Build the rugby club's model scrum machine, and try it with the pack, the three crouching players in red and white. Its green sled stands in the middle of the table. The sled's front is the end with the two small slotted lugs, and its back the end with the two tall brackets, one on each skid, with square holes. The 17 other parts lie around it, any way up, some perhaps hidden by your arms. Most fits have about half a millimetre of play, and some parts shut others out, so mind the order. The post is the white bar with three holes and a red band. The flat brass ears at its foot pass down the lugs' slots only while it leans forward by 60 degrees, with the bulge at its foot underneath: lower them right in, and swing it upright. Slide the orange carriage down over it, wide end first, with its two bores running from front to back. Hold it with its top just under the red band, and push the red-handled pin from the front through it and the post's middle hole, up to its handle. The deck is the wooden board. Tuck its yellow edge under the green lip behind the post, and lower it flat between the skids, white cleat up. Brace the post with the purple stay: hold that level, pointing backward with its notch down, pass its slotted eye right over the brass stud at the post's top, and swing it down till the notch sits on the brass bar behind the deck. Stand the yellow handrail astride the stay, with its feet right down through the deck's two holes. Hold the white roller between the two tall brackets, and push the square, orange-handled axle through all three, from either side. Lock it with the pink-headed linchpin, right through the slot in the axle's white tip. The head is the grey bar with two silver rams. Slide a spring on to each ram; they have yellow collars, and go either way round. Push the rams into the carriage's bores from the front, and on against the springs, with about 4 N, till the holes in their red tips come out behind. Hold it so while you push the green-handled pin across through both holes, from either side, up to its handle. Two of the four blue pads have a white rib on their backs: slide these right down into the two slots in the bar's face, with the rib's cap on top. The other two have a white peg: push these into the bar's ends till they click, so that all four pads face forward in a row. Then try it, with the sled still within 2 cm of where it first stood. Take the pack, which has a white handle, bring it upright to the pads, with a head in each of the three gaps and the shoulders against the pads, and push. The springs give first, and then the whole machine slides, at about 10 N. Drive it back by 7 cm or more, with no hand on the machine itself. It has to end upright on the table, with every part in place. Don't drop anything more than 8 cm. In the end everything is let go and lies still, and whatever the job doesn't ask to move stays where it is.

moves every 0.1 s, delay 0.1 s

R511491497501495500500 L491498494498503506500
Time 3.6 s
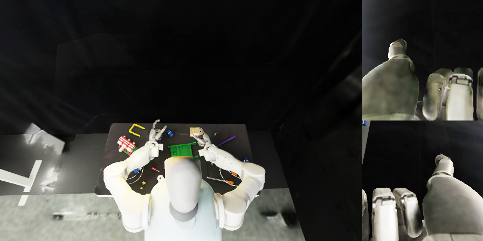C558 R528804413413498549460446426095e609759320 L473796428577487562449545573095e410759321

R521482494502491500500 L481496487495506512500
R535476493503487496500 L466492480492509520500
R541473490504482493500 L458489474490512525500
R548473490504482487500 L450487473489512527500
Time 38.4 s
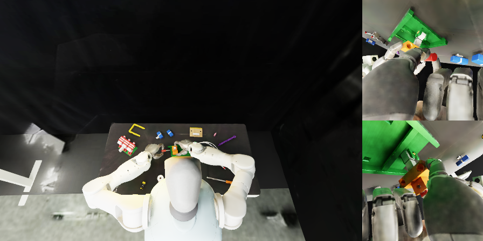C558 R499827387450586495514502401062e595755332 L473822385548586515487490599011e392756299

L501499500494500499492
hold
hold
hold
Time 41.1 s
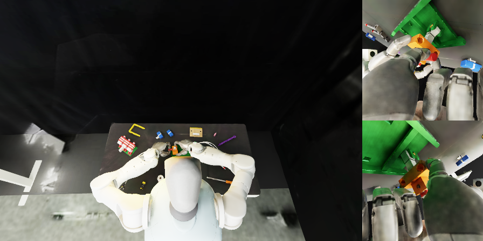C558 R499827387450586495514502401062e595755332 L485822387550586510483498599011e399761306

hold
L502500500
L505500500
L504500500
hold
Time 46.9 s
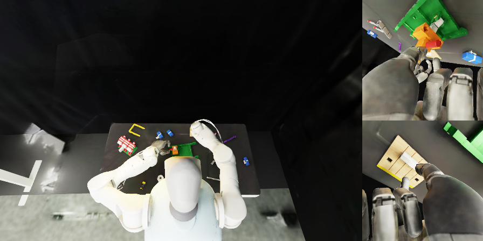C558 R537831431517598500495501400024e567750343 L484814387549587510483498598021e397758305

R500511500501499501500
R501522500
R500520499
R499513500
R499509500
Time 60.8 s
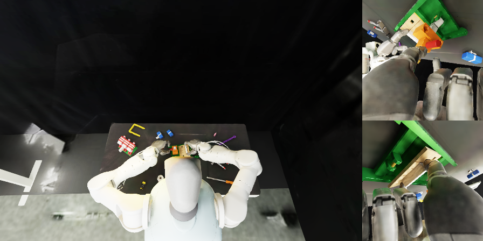C558 R519833390460592497513503401053e599743334 L484814387549587510483498598021e397758305

R500506500498500508490
R500506500499500508490
R501505500499500508490
R501505500499500508490
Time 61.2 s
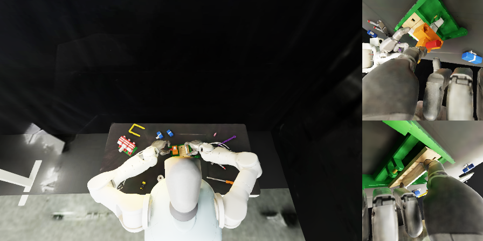C558 R519835390449586495513502401053e600747332 L484814387549587510483498598021e397758305

R500505500499500508490
R500505500499500507490
R499504500499500507490
R499503500499500507490
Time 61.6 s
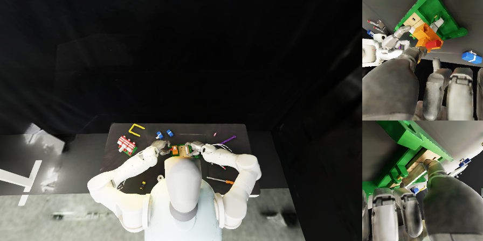C558 R519837391440579494512502401053e600751330 L484814387549587510483498598021e397758305

R499503500499500506490
R499502500500500503490
hold
hold
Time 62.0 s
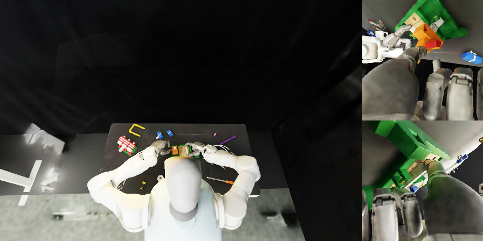C558 R519839391435575493512502401053e600754330 L484814387549587510483498598021e397758305

hold
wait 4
R499499500500500501515
R499499500500500501515
R499499499500500500515
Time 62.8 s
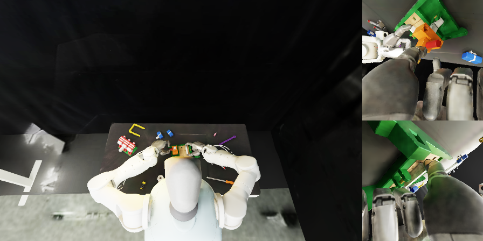C558 R519839391434575493512502401056e600754330 L484814387549587510483498598021e397758305

hold
hold
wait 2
R504493501
R507485502
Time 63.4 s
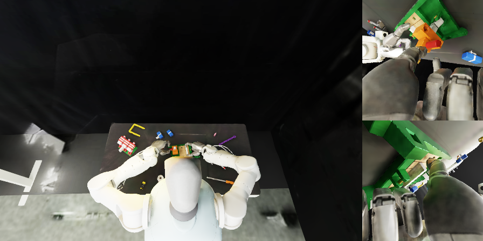C558 R519838390434575493512502401062e601753329 L484814387549587510483498598021e397758305

R509483502
R509484501
R505492501
R501498501
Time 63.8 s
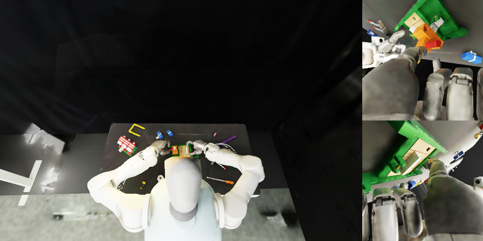C558 R522832391434575493512502401062e604749328 L484814387549587510483498598021e397758305

hold
hold
R514491504501498495460
R529481508503496490460
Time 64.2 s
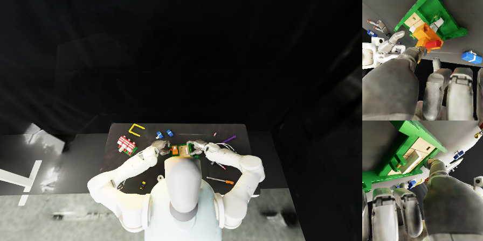C558 R524831391436576493513502401051e605748328 L484814387549587510483498598021e397758305

R546478515506494485482
R557481517507492481500
R561488519507492480500
R562495519507492479500
